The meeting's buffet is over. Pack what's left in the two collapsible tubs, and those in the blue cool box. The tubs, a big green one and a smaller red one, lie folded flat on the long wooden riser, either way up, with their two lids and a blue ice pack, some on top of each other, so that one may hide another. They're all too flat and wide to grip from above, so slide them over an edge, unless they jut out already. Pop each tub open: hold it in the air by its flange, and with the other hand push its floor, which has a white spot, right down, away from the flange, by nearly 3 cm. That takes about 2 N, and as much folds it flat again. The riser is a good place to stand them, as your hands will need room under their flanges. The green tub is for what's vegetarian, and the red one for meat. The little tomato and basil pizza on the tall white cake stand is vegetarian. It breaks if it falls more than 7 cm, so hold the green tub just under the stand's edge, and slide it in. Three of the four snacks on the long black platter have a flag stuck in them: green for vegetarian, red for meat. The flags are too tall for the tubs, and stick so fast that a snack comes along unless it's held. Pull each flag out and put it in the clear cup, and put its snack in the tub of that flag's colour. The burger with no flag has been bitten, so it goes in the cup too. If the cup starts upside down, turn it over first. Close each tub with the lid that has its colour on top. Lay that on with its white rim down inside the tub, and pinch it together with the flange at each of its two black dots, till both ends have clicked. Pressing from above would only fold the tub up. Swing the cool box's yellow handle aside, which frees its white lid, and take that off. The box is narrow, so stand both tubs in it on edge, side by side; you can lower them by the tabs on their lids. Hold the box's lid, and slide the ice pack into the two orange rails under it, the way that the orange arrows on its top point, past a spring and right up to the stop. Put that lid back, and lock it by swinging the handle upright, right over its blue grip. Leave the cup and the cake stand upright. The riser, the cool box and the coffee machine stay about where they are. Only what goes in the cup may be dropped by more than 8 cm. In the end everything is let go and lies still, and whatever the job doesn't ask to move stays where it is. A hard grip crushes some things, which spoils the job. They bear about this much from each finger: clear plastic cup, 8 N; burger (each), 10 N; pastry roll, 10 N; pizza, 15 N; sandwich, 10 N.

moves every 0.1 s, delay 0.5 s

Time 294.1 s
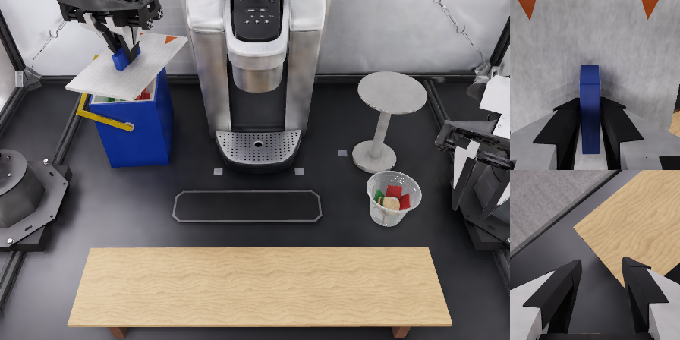C548 R566615339461567437424515564029 L445596399511599498593489464012

R498499498 L492543518496494505490
R498499498 L494536507497498504490
R499500498 L496525500497500504490
L496517498497501504490
L496512497497501504490
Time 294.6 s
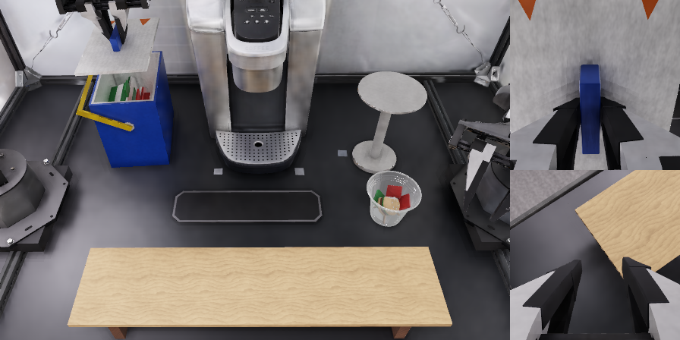C548 R569616339462572443419503559029 L434604424506600501600494503012

L496511497497501504490
L496511497496501504490
L496511496496501504490
L497508497497500503490
L498504498
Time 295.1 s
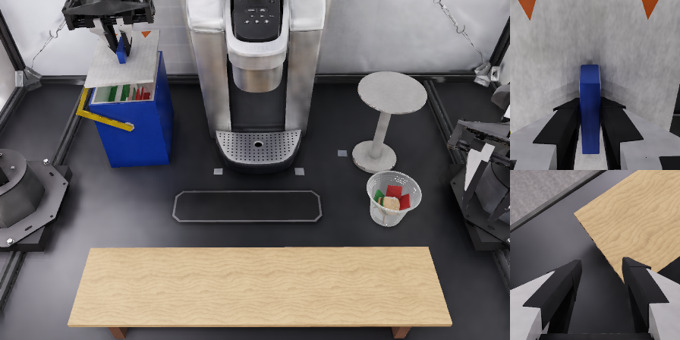C548 R568615339461572442420504559029 L433613429505600501600495508012

L499502499
hold
hold
hold
hold
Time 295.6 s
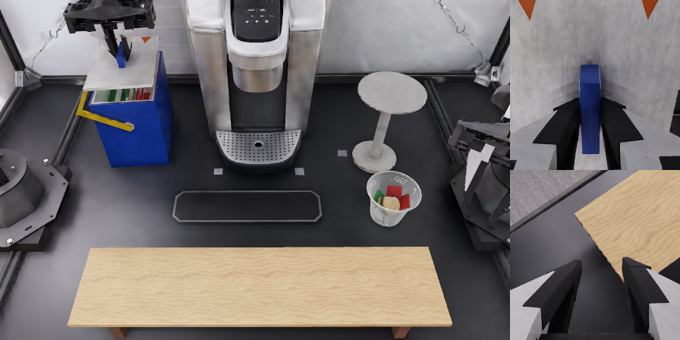C548 R568615339461572442420504559029 L432615428503600499600497508012

L501503499
L502506497
L502508497
L503509498501499499490
L502509498
L502509499
L501508499
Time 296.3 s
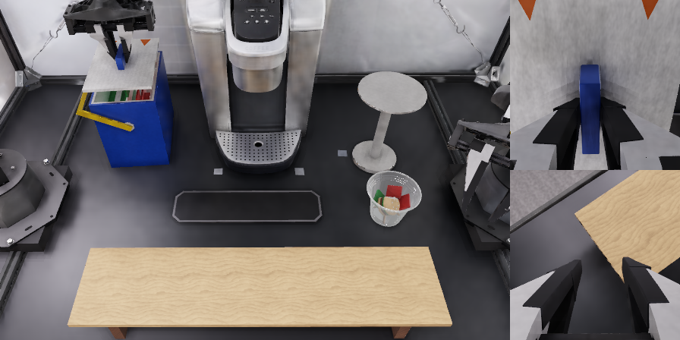C548 R568615339461572442420504559029 L432616428502600498600498508012

L501507500
L502504500
L502502500
hold
hold
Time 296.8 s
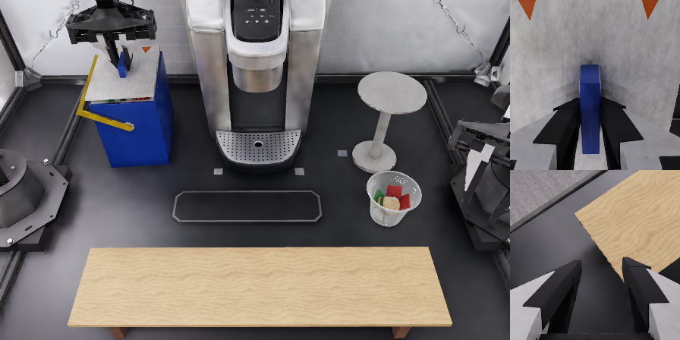C548 R568615339461572442420504559029 L432620427502600498600498509012

hold
L501500500500500500519
L501500500500500500519
L500500500500500500516
hold
hold
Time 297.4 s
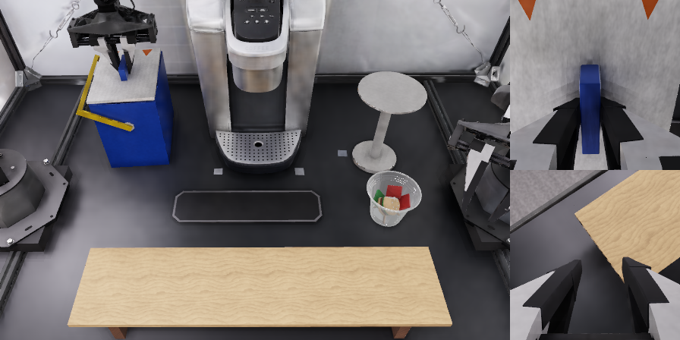C548 R568615339461572442420504559029 L432622427502600499600498509012

hold
hold
L500492500
L500485500501501500500
L497475500502501496500
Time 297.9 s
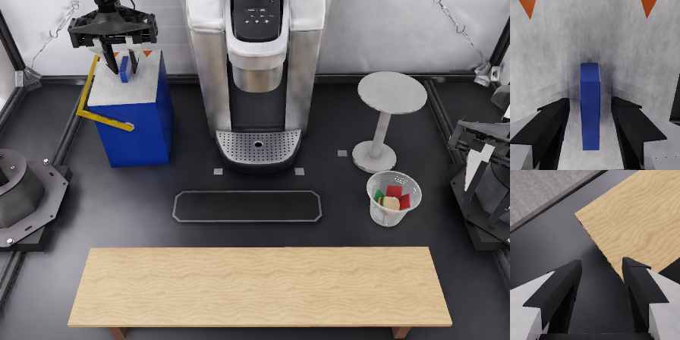C548 R568615339461572442420504559029 L432622427502600499600498509030

L495468499503501491500
L485474495503501481500
L477482492503499472500
L468493488503498465500
L464500485503497461500
L464509484502497459500
L465516484502496458500
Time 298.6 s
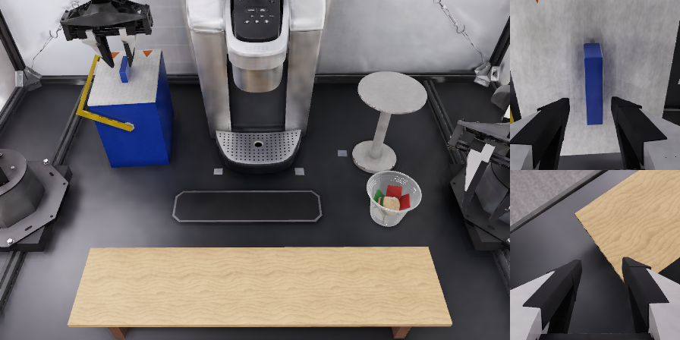C548 R568615339461572442419504559029 L431616425508600499599492506030

L469521485500496460500
L473521486500496462500
L484518489500497470500
L493515492500498477500
L506512496500499486500
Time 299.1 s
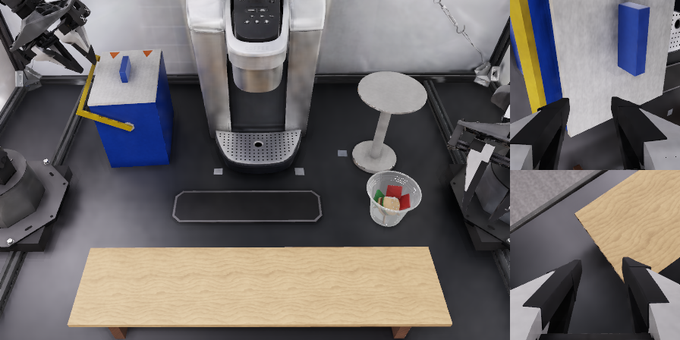C548 R568615339461572442420504559029 L417615419558582503582442503030

L514510499499499492500
L512506501500499496500
L508502500
L503499501
L502499501
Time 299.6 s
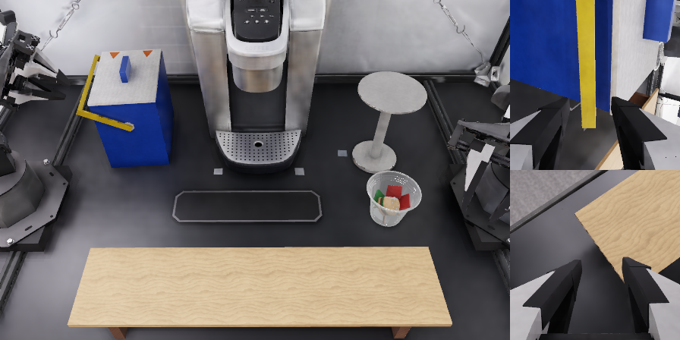C548 R568615339461572442420504559029 L408624414586550507550414504030

L502499501
hold
hold
hold
hold
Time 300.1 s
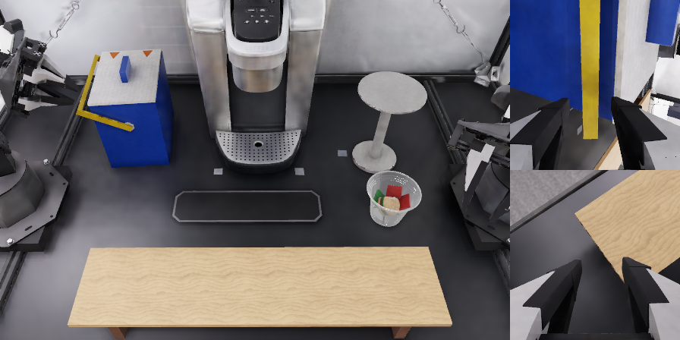C548 R568615339461572442420504559029 L411627414588548507547412505030

hold
hold
L503502499
L506504498
L507505499500501499500
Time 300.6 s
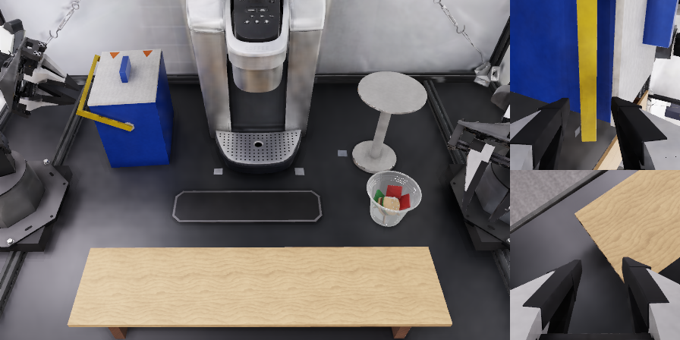C548 R568615339461572442420504559029 L411626414588546508546411504030

L508506499
L506504500
L503502500
hold
hold
hold
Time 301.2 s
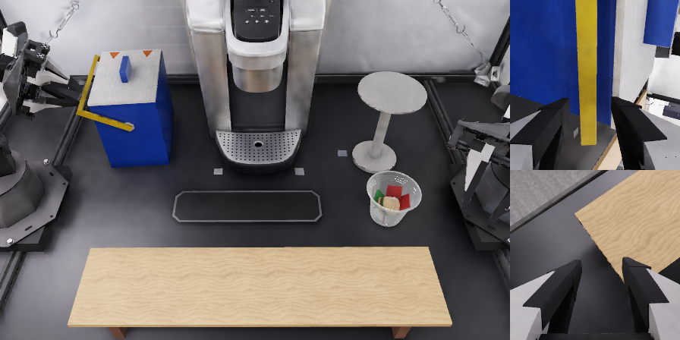C548 R568615339461572442420504559029 L413627414589545507545411504030

L500501501500500500477
L500501501500500500477
L500500500500500500488
hold
hold
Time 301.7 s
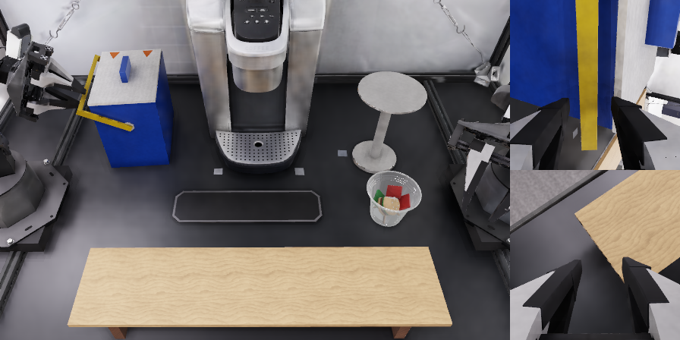C548 R568615339461572442420504559029 L414628414589545507544411504030

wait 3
L502498500500500504490
L503496500499500508490
L507490501499500516490
L510485501499501523490
L516482502499501529490
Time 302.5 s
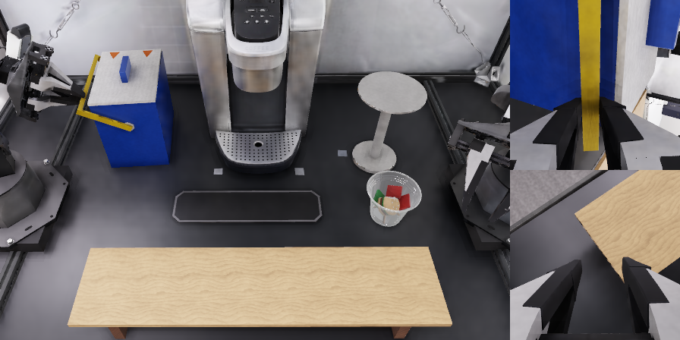C548 R568615339461572442420504559029 L414628414589545507545411504012

L518481502500501533490
L521482503501502534490
L522482505502503534490
L524481509503503534490
L526483509503503534490
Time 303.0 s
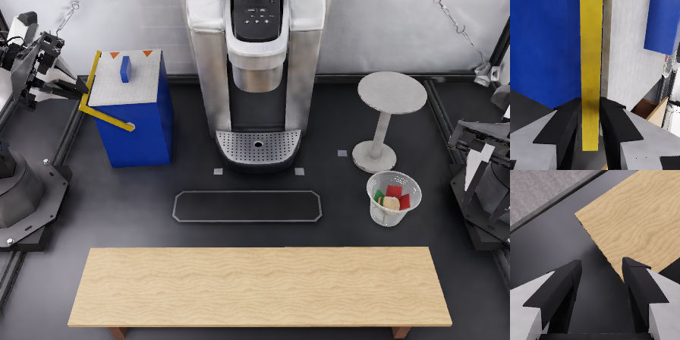C548 R568615339461572442420504559029 L417625414578562506562422508012

L525487509503503532490
L524491508503503530490
L518495507502503522490
L513498507502503516490
L507500505502502509490
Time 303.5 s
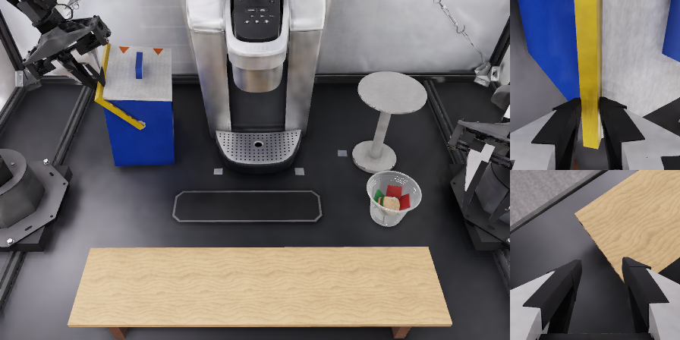C548 R568615339461572442420504559029 L425619413537593499592464512013

L505500505503501504490
L505501505503501501490
L506500505
L506500505
L506500505
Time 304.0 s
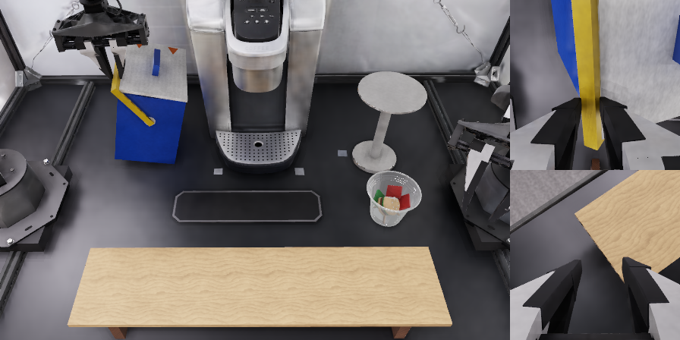C548 R568615339461572442420504559029 L432616414502600497600498509013

L507500505
L507500505
L507500505
L507500505
L507500505
L507500505
L507500505
L507500505
L504500504
L502501503502501497490
L498502501501500496490
L495502500501500496490
L494502499501500495490
L494503499502501494500
L493505501502500494507
L489501503503499493507
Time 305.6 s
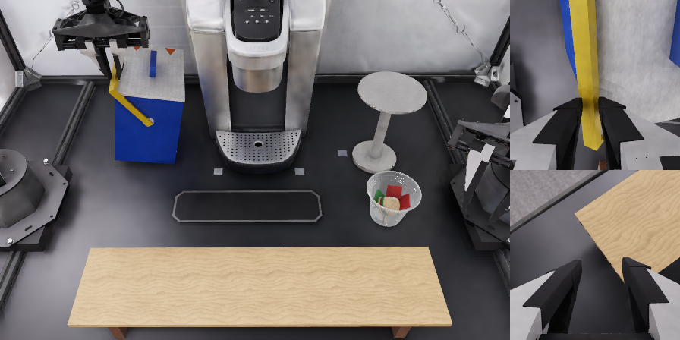C548 R568615339461572442420504559029 L431616414499600498600501509012

L488501504503498493507
L488501504504498493500
L489502504504498494500
L489502505503498494500
L490501505503499495500
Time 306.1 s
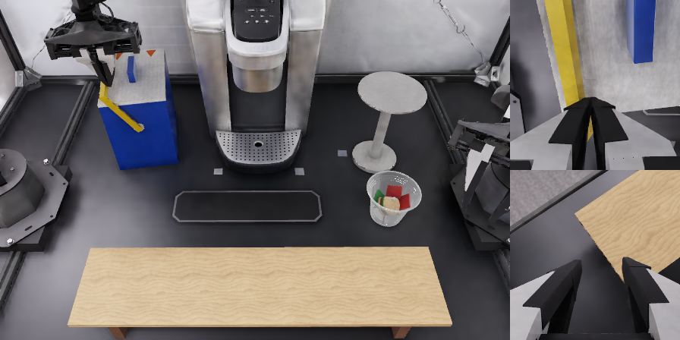C548 R568615339461572442420504559029 L429618412505600496600495507000

L491501505503498495500
L492501504503499496500
L493501505503499496500
L493501505503498497500
L493501505503498497500
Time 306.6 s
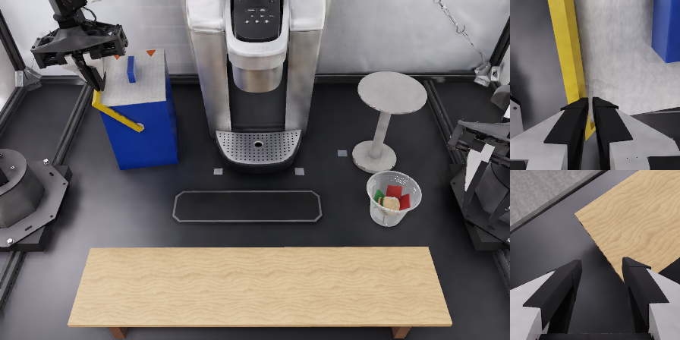C548 R568615339461572442420504559029 L424620411515599497599485507004

L494500505503499497500
L494501505503499497500
L496500505503498498500
L497499505503498499500
L498497505
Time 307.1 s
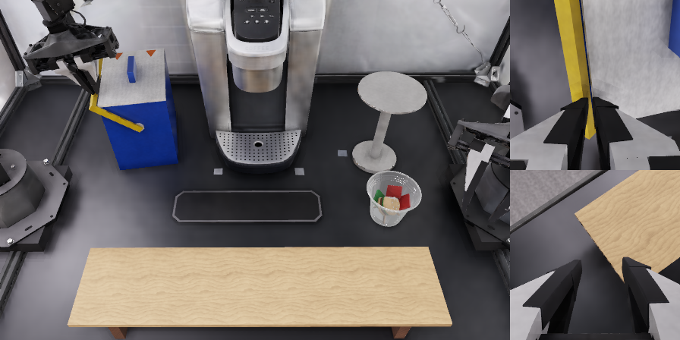C548 R568615339461572442420504559029 L421622411521598498598480507004

L498498505
L498498505
L498498505
L499498505
L499498503
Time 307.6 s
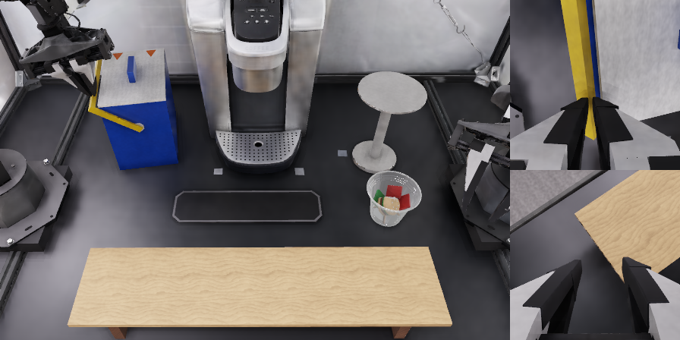C548 R568615339461572442420504559029 L420623411523597498597477507004

L500498502
hold
hold
hold
L499494501500500499524
L498489501500500499524
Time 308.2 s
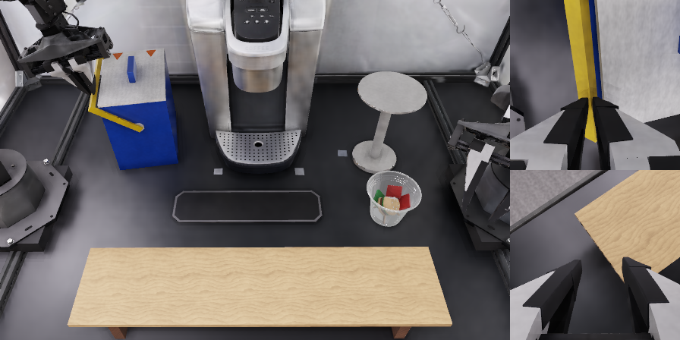C548 R568615339461572442420504559029 L420622412523597500597477507004

L498491501501499492514
L499494500503499485500
L498500500503498480500
L498505498502497478500
L499506498502497477500
L500506497502496476500
